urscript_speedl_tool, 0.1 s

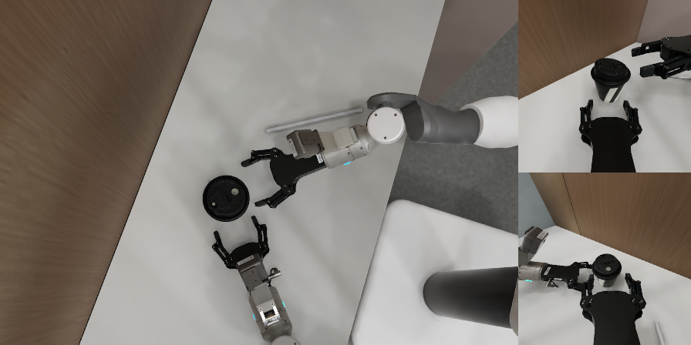R -10 940 177, -89 33 -30, -32 0 95, 72. L -46 1019 98, -36 31 88, 93 1 38, 72. Camera 1058, 0 98 20, 100 0 0

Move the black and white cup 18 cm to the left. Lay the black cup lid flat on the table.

speedl(in_tool([-0.002, 0.003, 0.004, 0.00, 0.00, 0.00]), a=5) # right
rq_move(0) # right
speedl(in_tool([-0.001, 0.003, 0.002, 0.00, 0.00, 0.00]), a=5) # left
rq_move(0) # left
